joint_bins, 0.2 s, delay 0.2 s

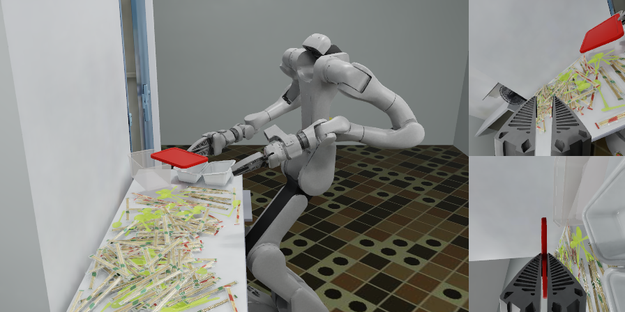R joints -129 -39 7 -117 121 -14 16, 466 -205 168, 89 45 -6, -7 0 -100, 11. L joints 142 17 -6 -162 37 28 -22, 418 222 239, 93 -13 -35, -34 -65 -68, 40. Camera 962 1683 860, -32 -88 -34, -94 35 0

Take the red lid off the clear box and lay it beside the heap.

163 123 109 139 132 115 115 0 119 149 141 147 157 110 145 84
